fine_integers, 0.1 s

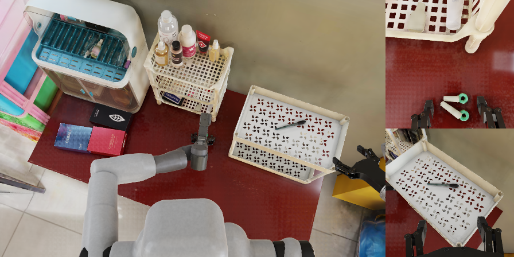R 257 -432 470, 73 32 -60, 39 -92 -1, 72. L 458 -48 19, 56 -11 -82, -19 -98 0, 61. Camera 64 -11 1344, 31 1 -95, -2 -100 -1
25739,-43176,46961,-26019,-5203,-12959,7238,45805,-4755,1904,29280,-2795,9140,6143

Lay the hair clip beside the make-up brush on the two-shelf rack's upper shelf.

25739,-43177,46961,-26019,-5203,-12959,7240,45892,-4710,1618,29313,-2781,9117,6258
